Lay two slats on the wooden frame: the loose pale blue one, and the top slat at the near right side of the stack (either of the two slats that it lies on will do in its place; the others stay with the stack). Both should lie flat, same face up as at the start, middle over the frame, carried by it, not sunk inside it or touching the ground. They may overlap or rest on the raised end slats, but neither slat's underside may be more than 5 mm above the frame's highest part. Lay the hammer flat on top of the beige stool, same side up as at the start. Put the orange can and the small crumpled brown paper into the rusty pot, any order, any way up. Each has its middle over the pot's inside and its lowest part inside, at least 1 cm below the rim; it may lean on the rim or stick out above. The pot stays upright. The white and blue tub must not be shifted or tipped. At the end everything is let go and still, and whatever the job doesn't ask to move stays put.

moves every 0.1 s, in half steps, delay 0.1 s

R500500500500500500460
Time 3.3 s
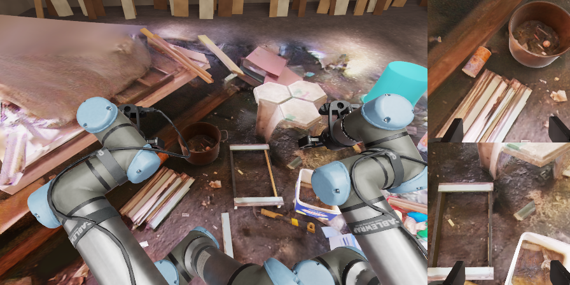C549 R585637362499589546600500502087 L438638361500590544600499502087

R500500500500500500460
R500500500500500500460
R500500500500500500473
R500500500500500500488
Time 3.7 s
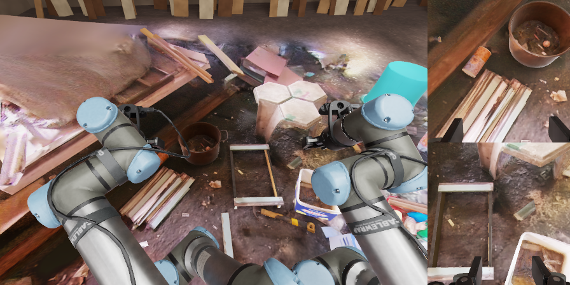C549 R585637362499589546600500502051 L438638361500590544600499502087

hold
hold
hold
R492522501497494495500
R468584500486476486500
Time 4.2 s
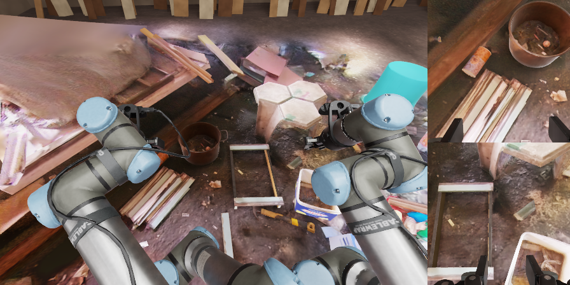C549 R585638362499589546600500502043 L438638361500590544600499502087

R437666491472450472500
R417740469457426458500
R420778437450410449500
R442786405447400442500
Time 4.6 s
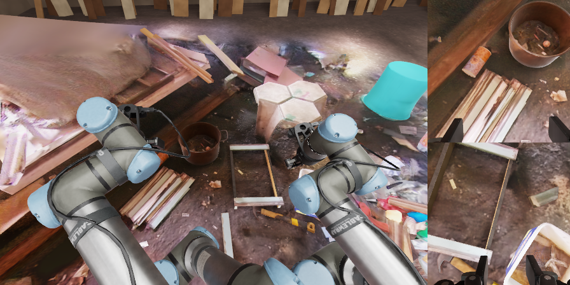C549 R574669358505596529592485535043 L438638361500590544600499502087

R475764388449400445500
R507720388455408447500
R527664407463426459500
R526600439476450472500
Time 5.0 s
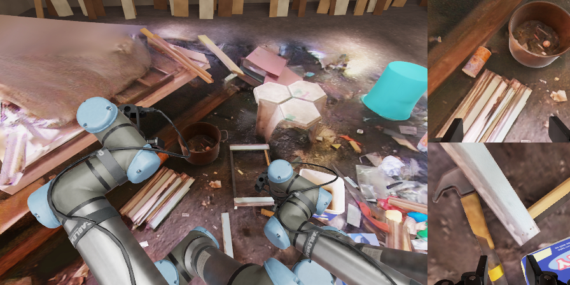C549 R570714339527596508548479585043 L438638361500590544600499502087

R516542474489478488500
R505510495499494496500
hold
hold
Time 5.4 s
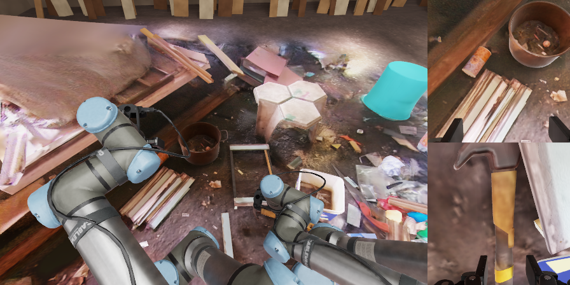C549 R573723334535594506533482593043 L438638361500590544600499502087

hold
hold
R504514501
R514544502
R524568501
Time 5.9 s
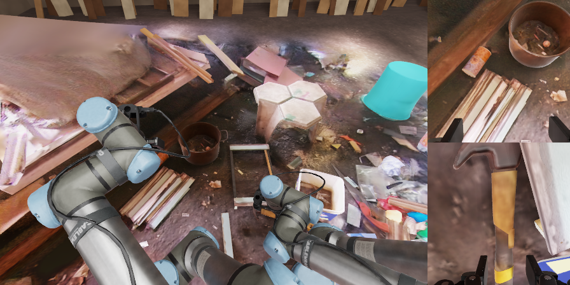C549 R573724334535594506532482593043 L438638361500590544600499502087

R526564500
R514532500
R504508501
hold
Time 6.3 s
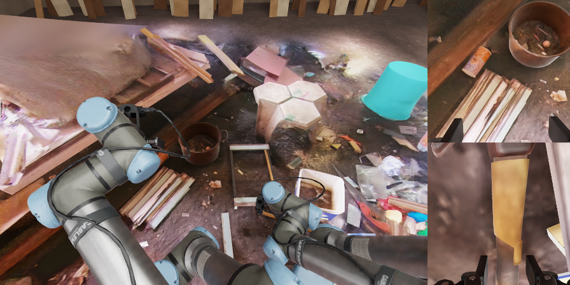C549 R577734334535593506532482593043 L438638361500590544600499502087

hold
hold
R500496502500500502460
R500494502500500502460
R500494500500500500460
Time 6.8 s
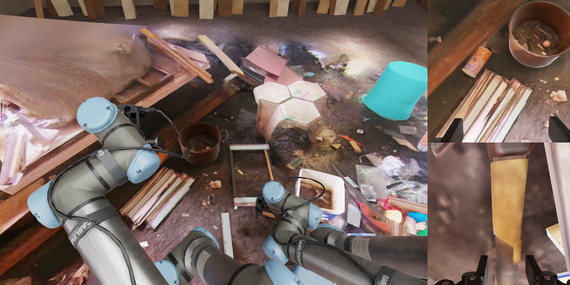C549 R577733334535594506532483593035 L438638361500590544600499502087

R500496500500500500472
R498496500500500500472
R498498502500500500472
hold
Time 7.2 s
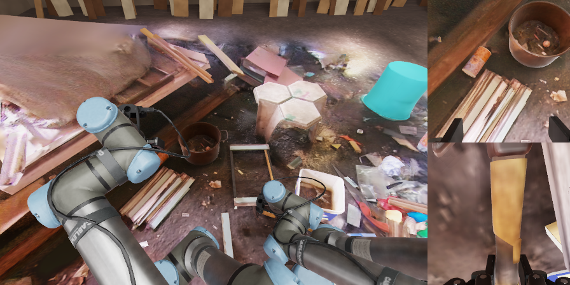C549 R577732334535594505532483593027 L438638361500590544600499502087

hold
hold
hold
R495498491
R482496467
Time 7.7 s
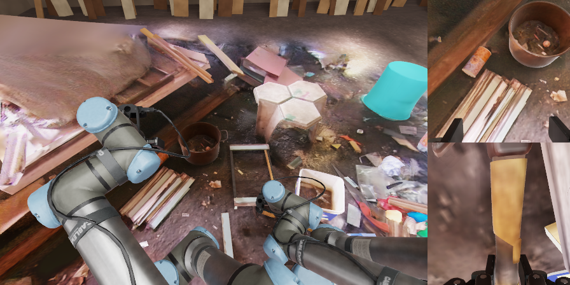C549 R577732334535594505532483593027 L438638361500590544600499502087

R472496438
R470498421
R480502427
R491504448
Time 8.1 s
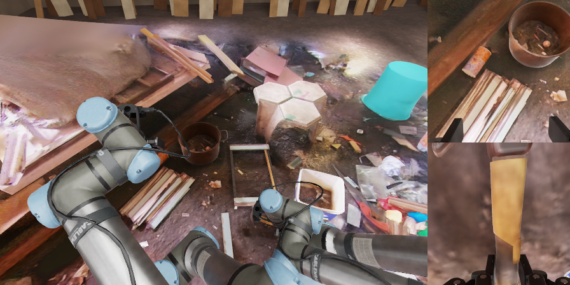C549 R572732323535594506532482593027 L438638361500590544600499502087

R499504476
R501502492
hold
hold
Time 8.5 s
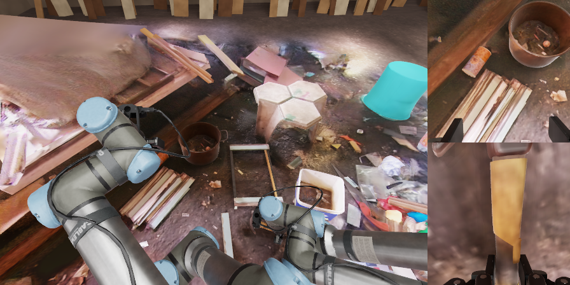C549 R571732319535594506532482593027 L438638361500590544600499502087

hold
hold
R490482501
R476464501
R467436508
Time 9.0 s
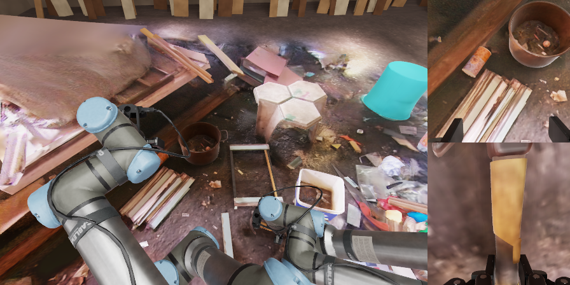C549 R571731319535594505532483593027 L438638361500590544600499502087

R470426512
R481440522
R492466527
R500484530
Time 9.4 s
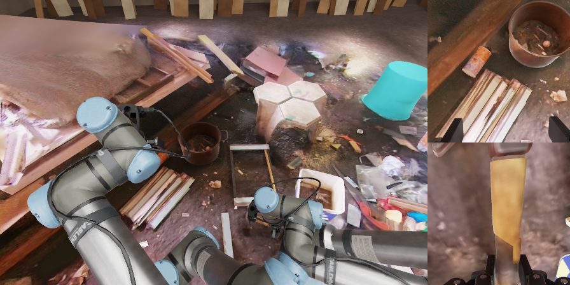C549 R566720321535594505532483593027 L438638361500590544600499502087

R498484530
R496484530
R496486526
R485470538
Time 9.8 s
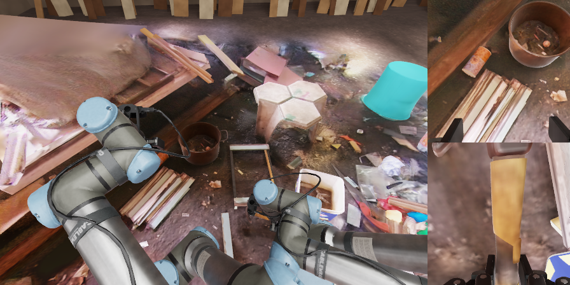C549 R566717326535594505532483593027 L438638361500590544600499502087

R473454551
R462436555
R461430547
R472420530
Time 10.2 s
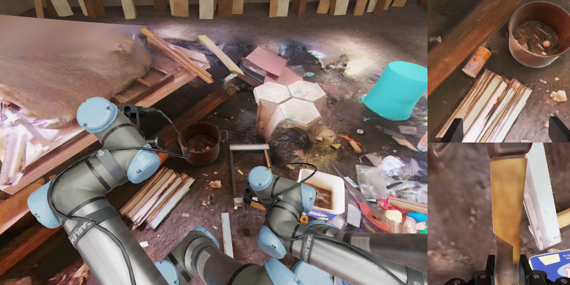C549 R561708334535594505532483593027 L438638361500590544600499502087

R481414520
R493410507500494500490
R497408504500490500490
R503408510500480500490
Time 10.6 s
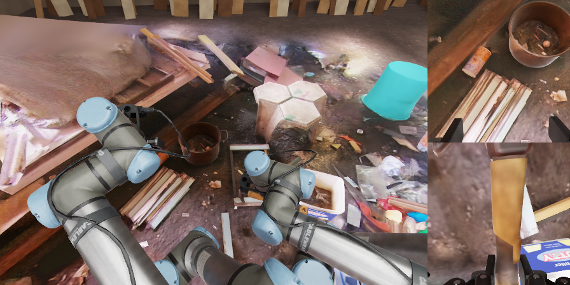C549 R558693338535594506531483594027 L438638361500590544600499502087

R505412521500476500490
R509420540500472500490
R515426554500474500490
R518432563500474500490
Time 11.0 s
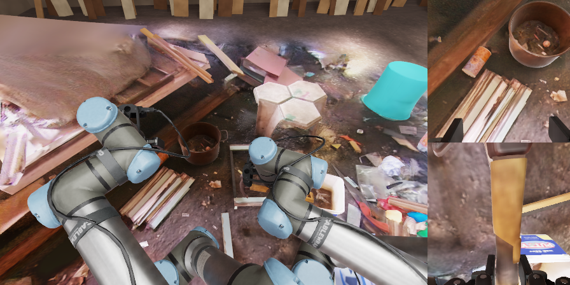C549 R559678342534594511517483597027 L438638361500590544600499502087

R519432565500474500490
R516436563500474502490
R516436561500474500490
R509462538500484500490
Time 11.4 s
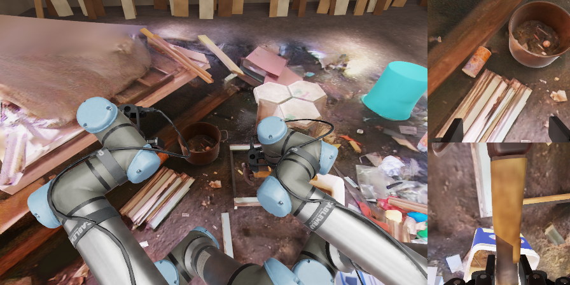C549 R562666353531594516501483599027 L438638361500590544600499502087

R504482517502492500490
hold
hold
hold
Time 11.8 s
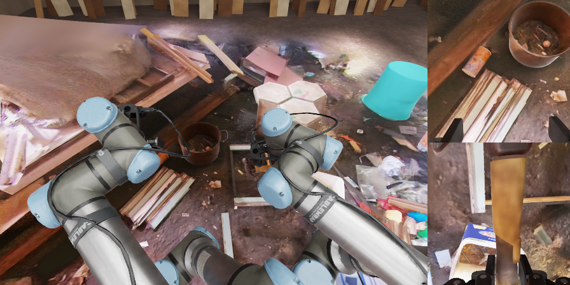C549 R563662357530594518495483598027 L438638361500590544600499502087

hold
R497496508
R492484527498498500490
R482466556496494501490
R475450592495492503490
R473442623495488505490
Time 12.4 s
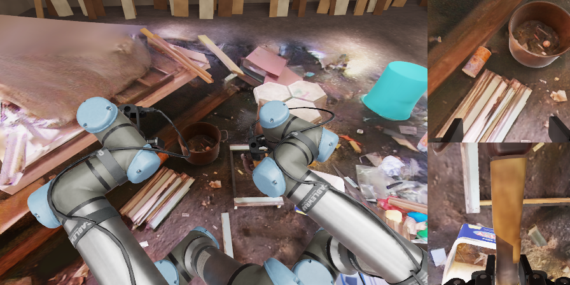C549 R561658363529594517493484598027 L438638361500590544600499502087

R481442657497486506490
R493446687497484506490
R511456713497482506490
R537470733497480504490
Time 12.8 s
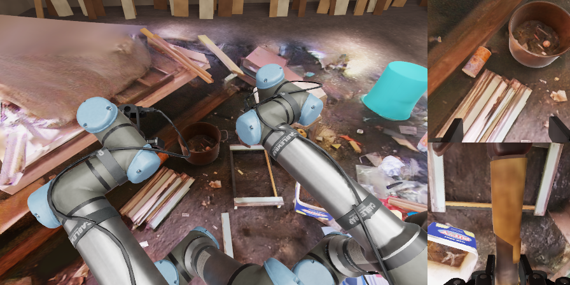C549 R558648392524595518485486598027 L438638361500590544600499502087

R567488745499480504490
R597508747502480502490
R627528739504480501490
R650544720504478499490
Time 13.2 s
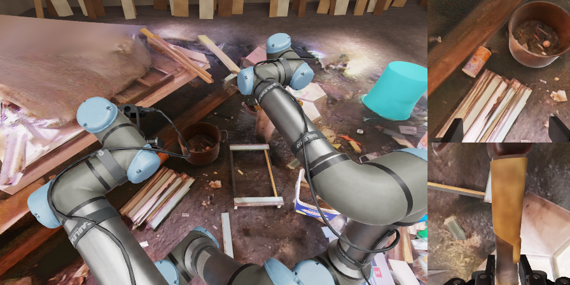C549 R570646436520596521473485595028 L438638361500590544600499502087

R667556696505480497490
R671564665505482495490
R665566634505486495490
R646560599503488494490
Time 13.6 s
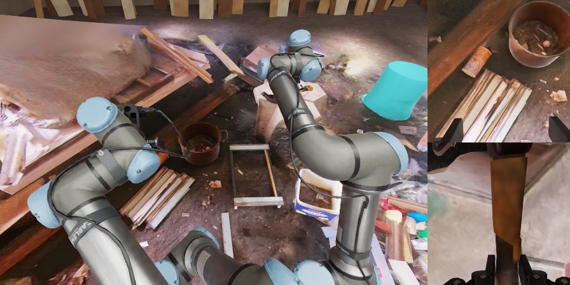C549 R600656470519595526461483590028 L438638361500590544600499502087

R616546570503492496490
R573532540501494496490
R534514517
R508504503
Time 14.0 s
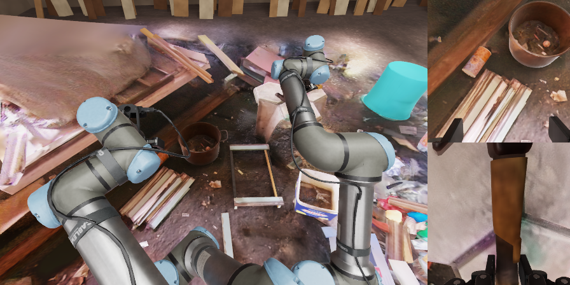C549 R618664482520594528455483588028 L438638361500590544600499502087

R502500500
hold
hold
hold
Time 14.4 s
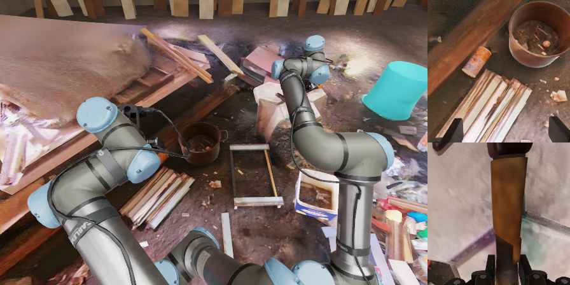C549 R619664482520594528455483588028 L438638361500590544600499502087

hold
R502514500
R502538500
R502548500
R500528498
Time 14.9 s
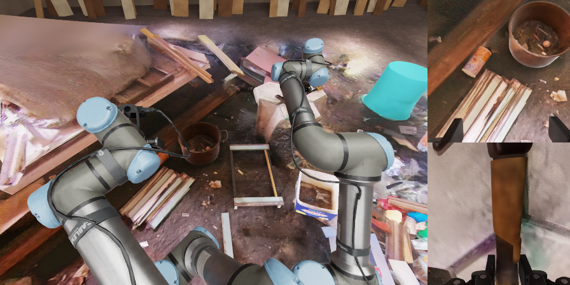C549 R619669483520594528455484588028 L438638361500590544600499502087

hold
R500492500
R500492500
R500494500
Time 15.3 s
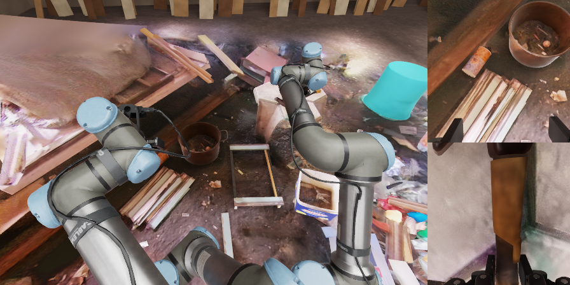C549 R619671482520594528455484588028 L438638361500590544600499502087

R500496500
hold
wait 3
R500498500500500500532
R500498500500500500532
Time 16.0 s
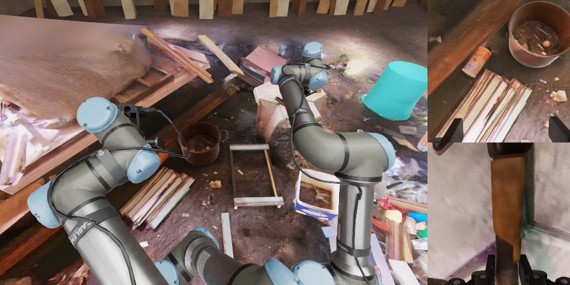C549 R619670482520594528455483588028 L438638361500590544600499502087

R500500500500500500532
R500502500500500500525
R500484498500500500512
R500466500
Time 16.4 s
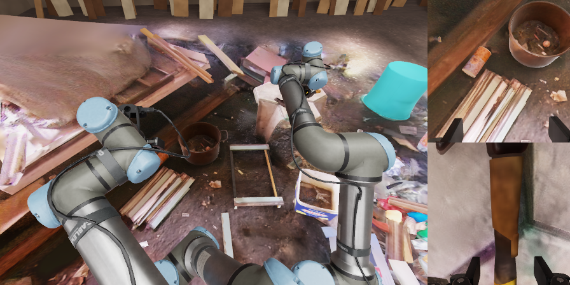C549 R619670482520594528455483588059 L438638361500590544600499502087

R496434483
R494418471
R487414446
R483412435
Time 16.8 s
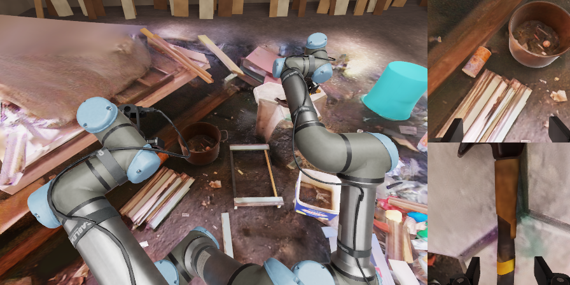C549 R619658479520594528455483588060 L438638361500590544600499502087

R483432435
R485442447
R492472473
R495488489
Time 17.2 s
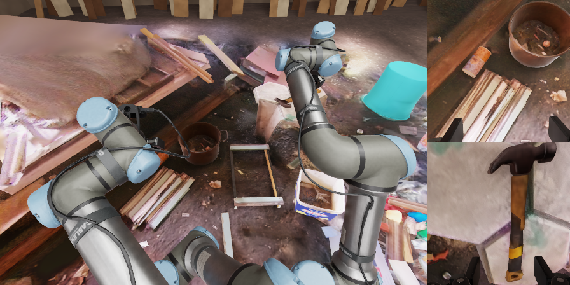C549 R616646468520594529455483588060 L438638361500590544600499502087

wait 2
R498504500
R498504500
R498504500
hold
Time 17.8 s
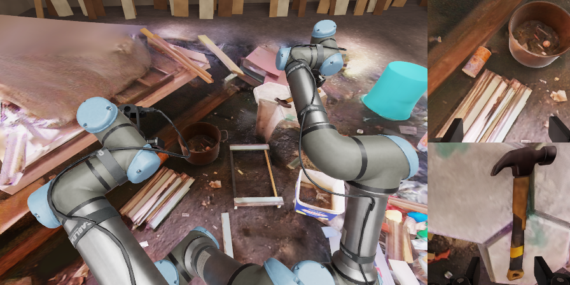C549 R616645468520594528455483588060 L438638361500590544600499502087

hold
L503508508498506502500
L510534528493522505500
L524572558487544508500
L547618583482566514500
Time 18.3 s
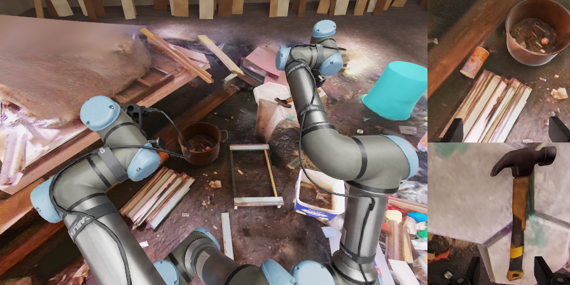C549 R616645468520594528455483588060 L440642364502591542600501493087

L580654598477584517500
L616688599475598523500
L652710585472608524500
L678726559474612525500
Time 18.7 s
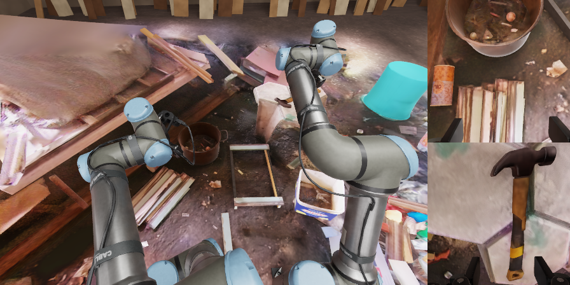C549 R616645468520594528455483588060 L455670381510596525582507443087

L689724524477608523500
L681710492479600521500
L658682469483586520500
L620642462486568516500
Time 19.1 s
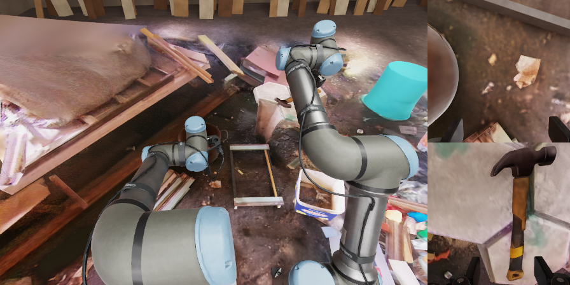C549 R616645468520594528455483588060 L488709385505600506528504404087

L575590468492544511500
L532542484495520505500
L507512495
hold
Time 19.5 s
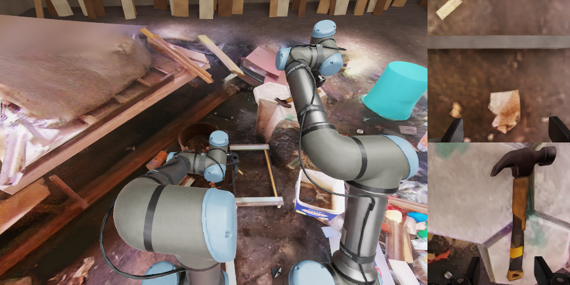C549 R616645468520594528455483588060 L501724380500600500503500400087

hold
hold
L500524502
L500568500
L500586498
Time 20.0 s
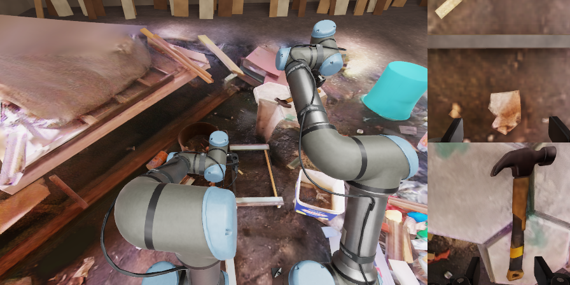C549 R616645468520594528455483588060 L501727381500600500503500400087

L501558496
L500518498
hold
hold
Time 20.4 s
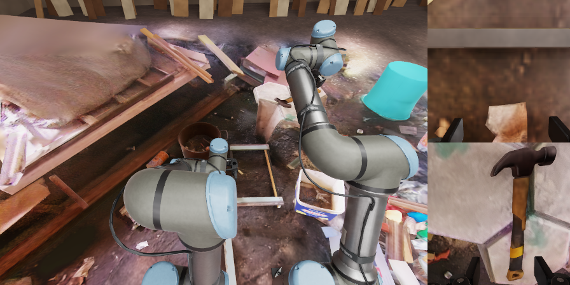C549 R616645468520594528455483588060 L501736380500600500503500400087

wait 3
L500500500500500498460
L500500500500500498460
L500498500500500500460
L500498500500500500460
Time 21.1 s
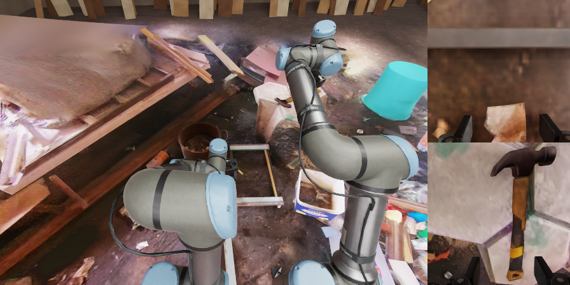C549 R616645468520594528455483588060 L501736380500600500503500400064

L500498500500500500468
L500500502500500500477
L500500502500500500488
L500500500500500500494
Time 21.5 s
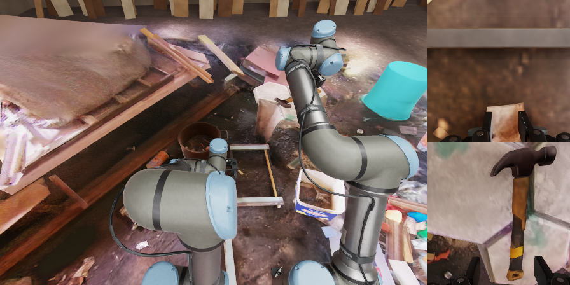C549 R616645468520594528455483588060 L501735380500600500503500400030

L500500500500498500494
L500500500500500500494
hold
hold
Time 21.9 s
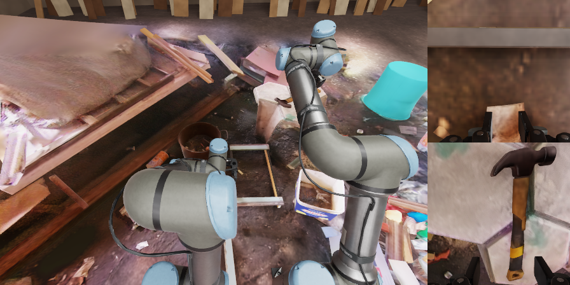C549 R616645468520594528455483588060 L501735380500600500503500400030

hold
hold
L498480502500498500490
L498460502500496500490
L489426519500480500490
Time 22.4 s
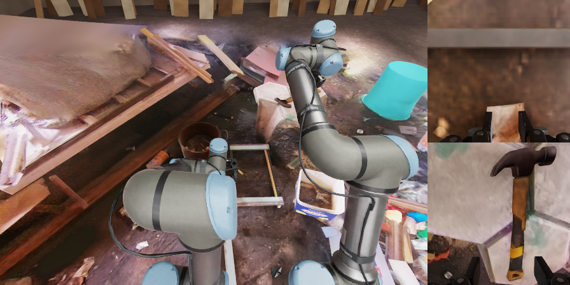C549 R616645468520594528455483588060 L501734380500600500504500400030

L484410532502468500490
L476398545502458500490
L476398543502458500490
L474396545500456500490
